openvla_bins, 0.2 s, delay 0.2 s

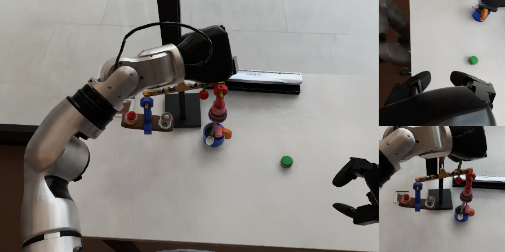R 274 125 599, -54 28 79, 16 -89 42, 31, tips -14 58 126, -14 97 123, -48 37 56. L 30 -111 602, -4 -1 100, 100 -3 4, 4, tips 18 80 118, 22 90 123, 51 42 48. Camera 709, -1 -50 -86

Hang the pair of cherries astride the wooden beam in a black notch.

128 128 128 128 128 128 78 128 128 128 128 128 128 128 128 128 128 129 129 128 128 128 0 128 128 128 128 128 128 128 128 128
